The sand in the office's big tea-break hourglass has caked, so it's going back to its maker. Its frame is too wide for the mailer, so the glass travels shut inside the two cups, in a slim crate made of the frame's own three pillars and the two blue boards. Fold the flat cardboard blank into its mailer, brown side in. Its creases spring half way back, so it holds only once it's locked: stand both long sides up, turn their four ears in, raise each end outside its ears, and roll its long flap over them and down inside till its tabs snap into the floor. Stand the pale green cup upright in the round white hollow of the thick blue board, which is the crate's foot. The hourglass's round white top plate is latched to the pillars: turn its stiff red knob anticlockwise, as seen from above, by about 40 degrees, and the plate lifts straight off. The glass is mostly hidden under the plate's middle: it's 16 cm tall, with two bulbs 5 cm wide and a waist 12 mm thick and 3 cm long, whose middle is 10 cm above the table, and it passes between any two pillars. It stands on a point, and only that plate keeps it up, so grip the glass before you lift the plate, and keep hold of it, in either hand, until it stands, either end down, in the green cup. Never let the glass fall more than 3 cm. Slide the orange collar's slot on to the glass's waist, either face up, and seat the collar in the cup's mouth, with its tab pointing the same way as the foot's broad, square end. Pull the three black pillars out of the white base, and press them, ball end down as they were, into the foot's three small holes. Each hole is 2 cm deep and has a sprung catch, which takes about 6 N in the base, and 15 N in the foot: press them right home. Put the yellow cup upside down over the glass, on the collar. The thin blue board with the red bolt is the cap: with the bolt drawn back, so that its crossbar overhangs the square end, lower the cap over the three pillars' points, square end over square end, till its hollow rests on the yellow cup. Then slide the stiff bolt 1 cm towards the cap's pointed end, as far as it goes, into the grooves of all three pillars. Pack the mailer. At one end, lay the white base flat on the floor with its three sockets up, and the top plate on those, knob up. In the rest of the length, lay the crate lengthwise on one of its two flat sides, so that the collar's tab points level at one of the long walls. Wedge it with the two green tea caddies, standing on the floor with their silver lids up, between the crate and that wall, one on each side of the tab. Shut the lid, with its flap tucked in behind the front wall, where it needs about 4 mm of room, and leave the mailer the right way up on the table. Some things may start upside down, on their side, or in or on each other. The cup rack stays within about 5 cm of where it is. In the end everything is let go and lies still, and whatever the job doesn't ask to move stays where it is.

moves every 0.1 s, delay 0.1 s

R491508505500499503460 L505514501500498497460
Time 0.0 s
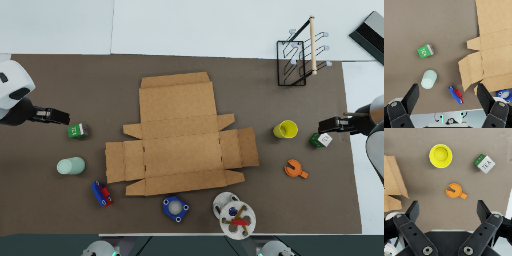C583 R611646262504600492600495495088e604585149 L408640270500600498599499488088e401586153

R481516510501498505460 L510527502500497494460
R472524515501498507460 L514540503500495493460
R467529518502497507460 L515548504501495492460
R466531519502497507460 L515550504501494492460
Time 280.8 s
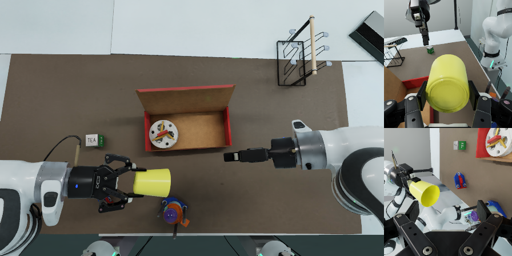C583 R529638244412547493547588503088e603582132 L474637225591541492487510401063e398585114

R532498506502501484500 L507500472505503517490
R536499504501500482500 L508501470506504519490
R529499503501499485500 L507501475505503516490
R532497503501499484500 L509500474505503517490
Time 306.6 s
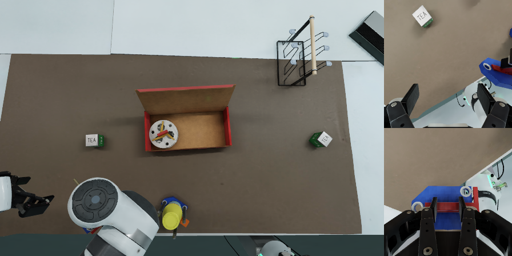C583 R431662203465591477566506425036e560603160 L397651222506600496582493444088e417589107

R550458494519495480490
R550467495517496482490
R549474496516497484490
R545481497515498485490
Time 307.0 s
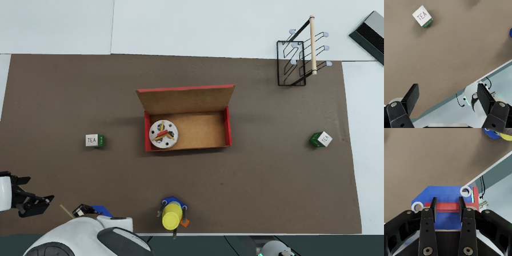C583 R444649199483598491572506431036e564597154 L397651222506600496582493444088e417589107

R547489497514498485490
R550493495514498485490
R550495495514498486490
R552498495515498486490
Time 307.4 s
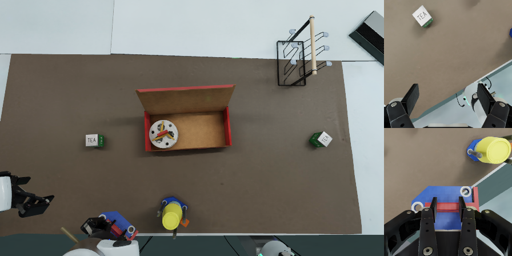C583 R456645196496600502575505435036e569593148 L397651222506600496582493444088e417589107

R555501494515498486490
R554503494515498486490
R553509494515498486490
R552514494515498486490
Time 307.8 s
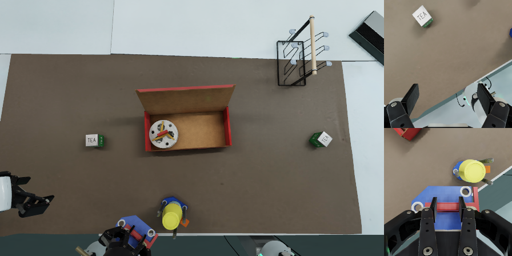C583 R470646192508599515579503438036e576588141 L397651222506600496582493444088e417589107

R549517494515498487490
R542521496515498487490
R533521498515497488490
R525520501514497490490
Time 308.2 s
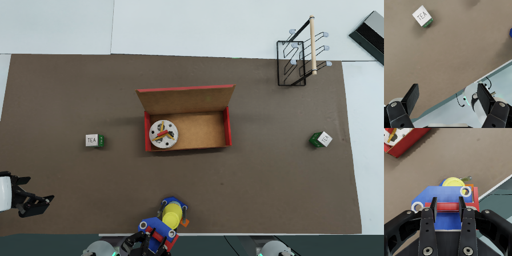C583 R483653189521594526581498441036e582585136 L397651222506600496582493444088e417589107

R516515503512498492490
R509512505512498493490
R504508507512498494490
R501506507511498494490
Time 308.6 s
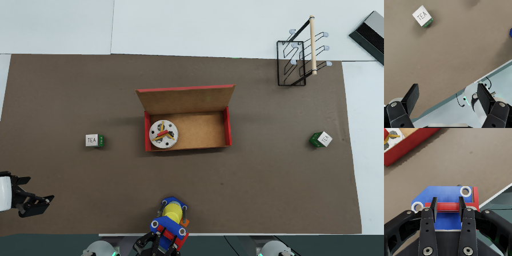C583 R488659188529589535582496443036e584585134 L397651222506600496582493444088e417589107

R499505507510498494490
R498505507510498494490
R497504507508499495490
R496504507507500496490
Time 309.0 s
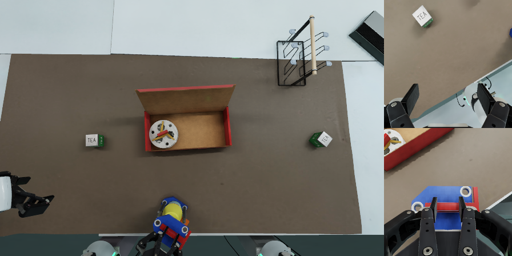C583 R489661188532586541584495445036e583585134 L397651222506600496582493444088e417589107

R495504507505501497490
R495502508505501498490
R495500508505501499490
R494498508505501499490
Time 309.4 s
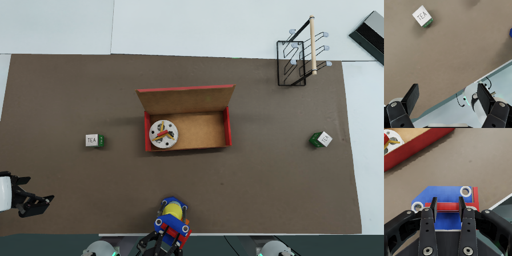C583 R490663188533585542583494445036e582585134 L397651222506600496582493444088e417589107

R494497507504500499490
R494497507504500499490
R494497507504500499490
R494497506503501499490
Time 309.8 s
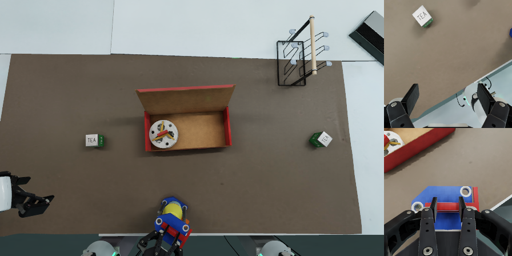C583 R490663189533584543584495445036e582585134 L397651222506600496582493444088e417589107

R494498504
R495498503
R497498502
R499498501
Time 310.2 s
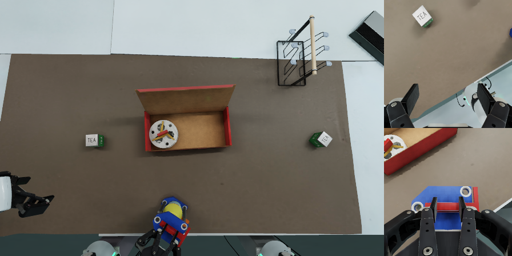C583 R488663190534583545583496445036e580586135 L397651222506600496582493444088e417589107

hold
hold
hold
hold
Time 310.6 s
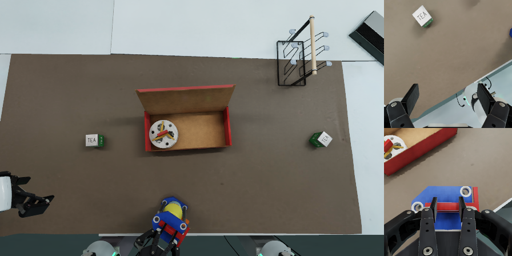C583 R488663190534583544583495444036e580586135 L397651222506600496582493444088e417589107

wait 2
R502502502501499500490
R503503503502499499490
R503505503
R503508502
R503509501
R502509501
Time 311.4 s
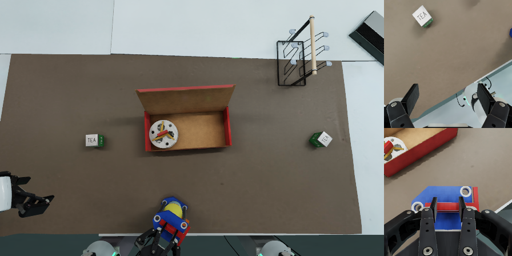C583 R488663190535582545583495445036e580586135 L397651222506600496582493444088e417589107

R500508501
R499508501
R499507501
R499508501
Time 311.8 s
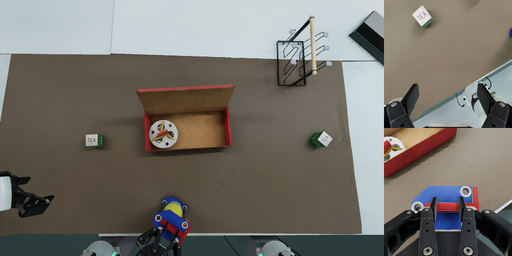C583 R489664190536582545583494444036e580586135 L397651222506600496582493444088e417589107

R499508501
R498509501
R498509501
R497510501
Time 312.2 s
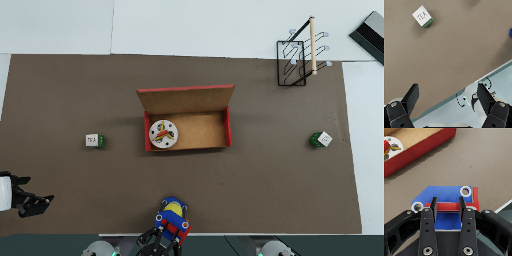C583 R489665190536582545583494444036e579586135 L397651222506600496582493444088e417589107

R497511501
R497511501
R498513501
R498515501
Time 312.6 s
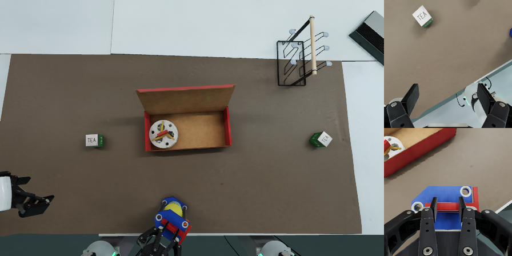C583 R489665190536581546583495444036e579586135 L397651222506600496582493444088e417589107

R498518501
R499521500
R499523500
R500526499
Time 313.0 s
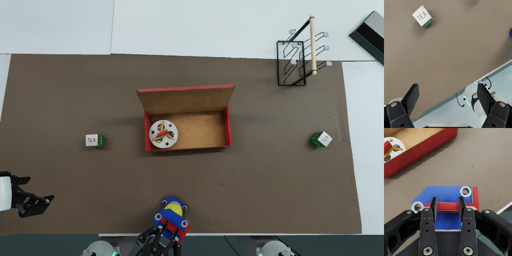C583 R489666191535581547583496444036e579586135 L397651222506600496582493444088e417589107

R500527499
R501529499
R501530499
R501531498
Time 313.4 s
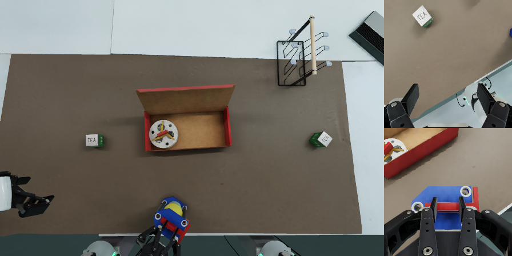C583 R488666191535581548583497444036e579586135 L397651222506600496582493444088e417589107

R502532498
R502534497497499500490
R502534497497499499490
R503535497497499499490
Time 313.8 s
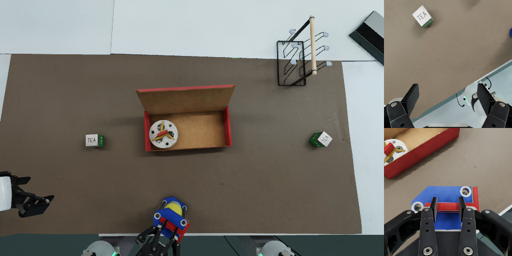C583 R488666191534581548583498444036e579586135 L397651222506600496582493444088e417589107

R503535497497499499490
R503535497496499499490
R503535496496499499490
R504535496496499499490
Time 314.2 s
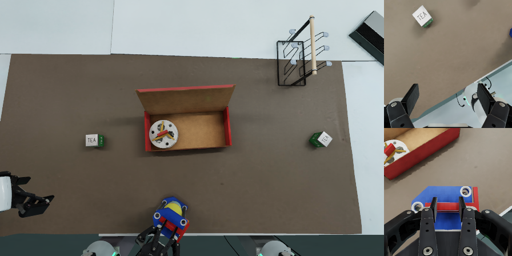C583 R488666191534580549583499444036e579586135 L397651222506600496582493444088e417589107

R504535496496499499490
R504534496496499498490
R504534496496499498490
R504534496496498498490
R504534496496498498490
R504534496496499498490
R504534496496499499490
R504534496496499499490
R504534496496499499490
R500500500500500500490
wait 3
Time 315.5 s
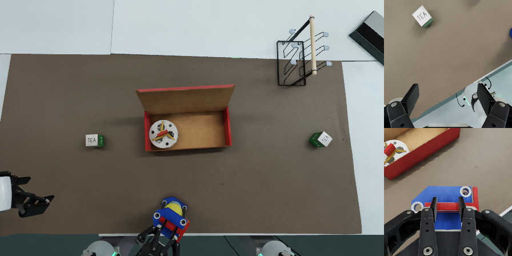C583 R488666191534580549583499444036e579586135 L397651222506600496582493444088e417589107

R500498500
R500496499499500499490
R501495498497500499490
R501494497496500498490
R500497496496499498490
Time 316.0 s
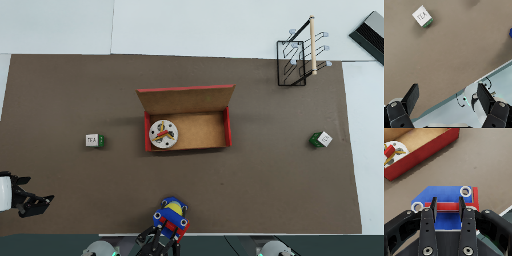C583 R488665192535580549582499443036e579586135 L397651222506600496582493444088e417589107

R499499495495499498490
R498503495495499499490
R498505495495499499490
R498505495495499499490
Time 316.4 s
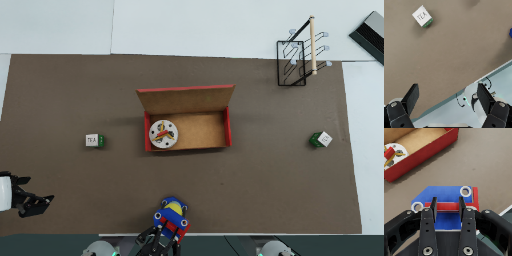C583 R488664192536580549582498443036e579586135 L397651222506600496582493444088e417589107

R498505495495499499490
R498504495495499499490
R498503495496499499490
R498503495496499499490
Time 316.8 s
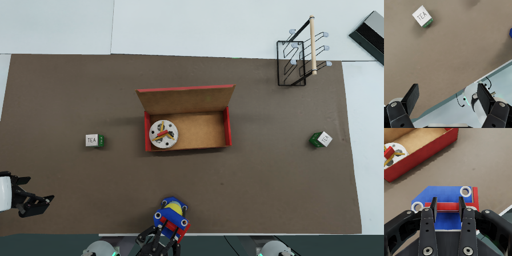C583 R488664192536580548582497443036e579586136 L397651222506600496582493444088e417589107

R498503495496499500490
R499502497497499500490
hold
hold
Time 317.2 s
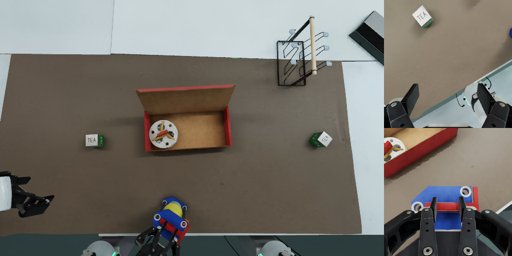C583 R488665190536581546583495444036e578586136 L397651222506600496582493444088e417589107

hold
hold
hold
hold
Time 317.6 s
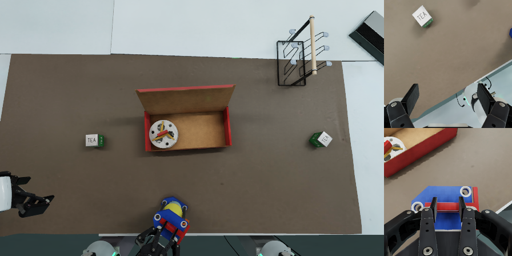C583 R488665191536581546583495444036e578586136 L397651222506600496582493444088e417589107

R500501500
R500502500
R500502500
R500503500
R500504500
R500505500
R500505500
R500505500
R500505500
R500505500
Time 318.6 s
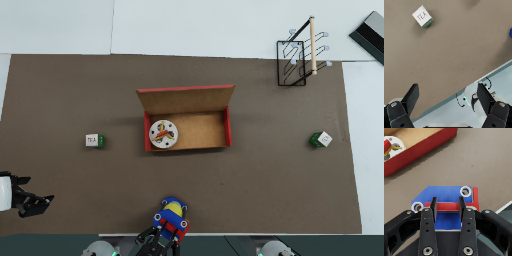C583 R488666191536581546583494444036e578587136 L397651222506600496582493444088e417589107

R500506500
R500506500
R500506500
R500507500
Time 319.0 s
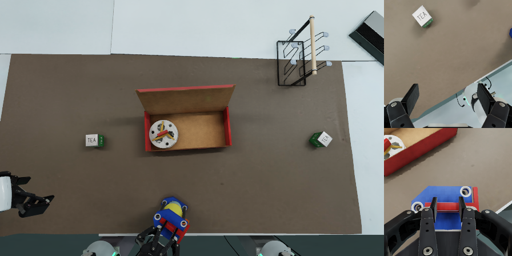C583 R488667190536581545583494444036e578587136 L397651222506600496582493444088e417589107

R500507500
R501507500
R501507500
R501507500
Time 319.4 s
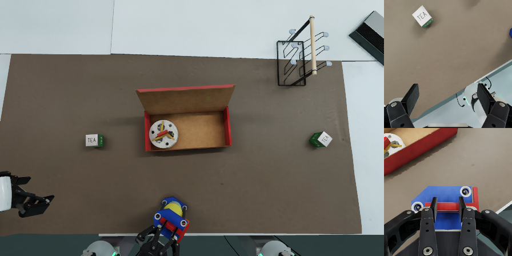C583 R488668190536581545583494445036e578587136 L397651222506600496582493444088e417589107

R500505500
R500504500
R500503500
R500503500
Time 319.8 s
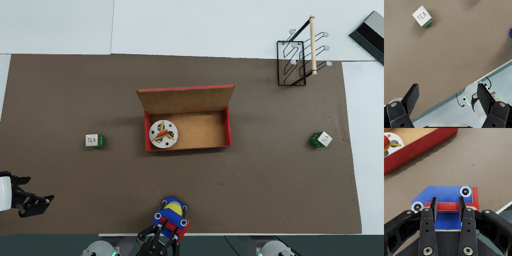C583 R488669191536581545583494445036e578587136 L397651222506600496582493444088e417589107

R500503500
R501503500
hold
hold
hold
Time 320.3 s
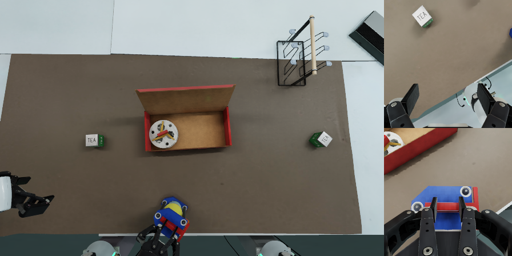C583 R488670190536582545583495444036e578587136 L397651222506600496582493444088e417589107

R501497500
R501497500
R501497500
R501497500
R501499501
R501501501
R501504501
R501506501
R501506501
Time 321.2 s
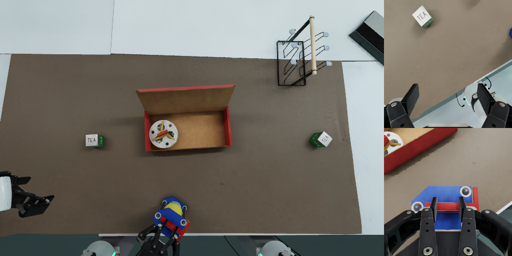C583 R488671190536582545583495444036e578587136 L397651222506600496582493444088e417589107

R501506501
R501505502
R500505502
R500506502
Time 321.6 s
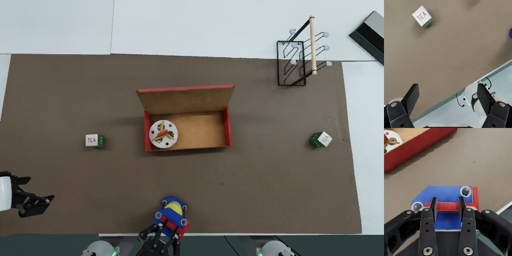C583 R488672190536582545583495444036e578587136 L397651222506600496582493444088e417589107

R500506502
R500506502
R500506501
R500506501
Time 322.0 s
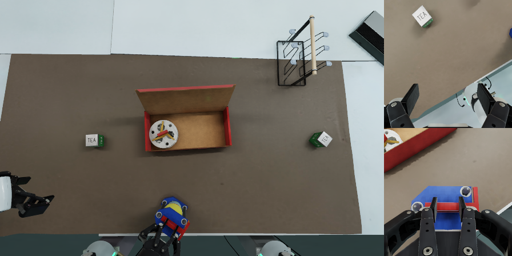C583 R488673190535582545583495444036e578587137 L397651222506600496582493444088e417589107

R501507501
R501507501
R501507501
R501506501
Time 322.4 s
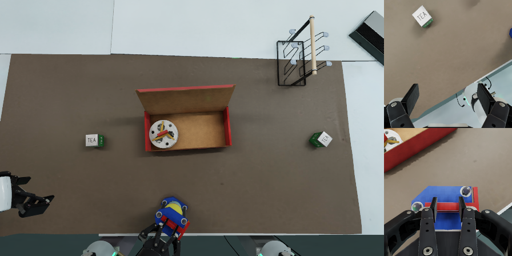C583 R488674190535582546583496444036e578587136 L397651222506600496582493444088e417589107

R501506501
R501506501
R501506501
R501506501
R501505500
R501505500
R501505501
R501505501
R501505501
R501505501
R501505501
R501505501
R501503501
R500501501
R500501501500500500514
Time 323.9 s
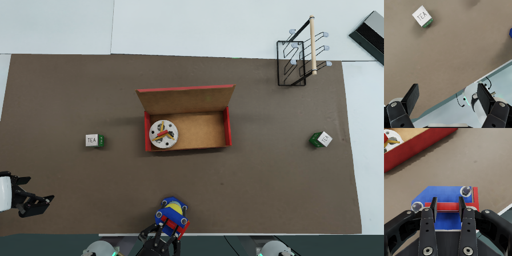C583 R488674190535581546583496444036e578587136 L397651222506600496582493444088e417589107

R500501501500500500514
R500501501500500500514
R500501501500500500510
R499497502
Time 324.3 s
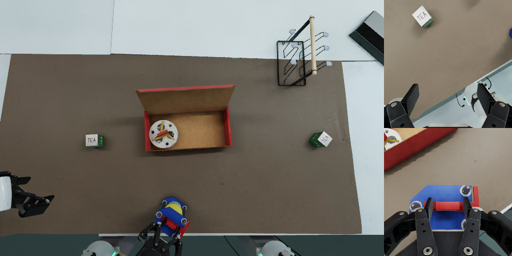C583 R488675190535581546583496445050e578587136 L397651222506600496582493444088e417589107

R499496502
R499496502
R499496501
R499496501
R499497501
R499497500
R498489499 L513500495
R497481497 L525499491
R498474495 L538499486
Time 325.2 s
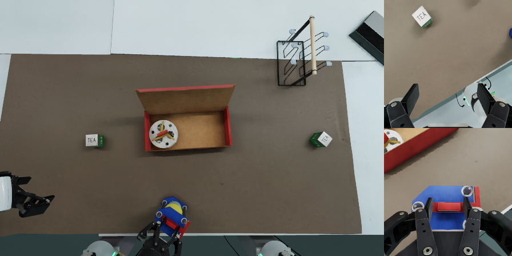C583 R487673191534582547583497444050e578587136 L399651222507600496582492443088e418589107

R499471493 L547497481
R499470491 L550496478
R500478491498499498500 L536497480501498502500
R507479495495500501538 L534498479501497502500
